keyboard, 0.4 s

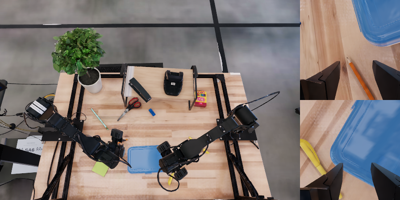R 93 964 104, -30 95 -8, -54 -10 83, 32. L -134 988 201, 52 78 35, -18 50 -85, 37. Camera 1051, 1 91 42, 100 -1 0

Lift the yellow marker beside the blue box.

R> d21 f6 w4 i3 q8 l4 L> a2 f3 w23 k3 q6 l2 x1
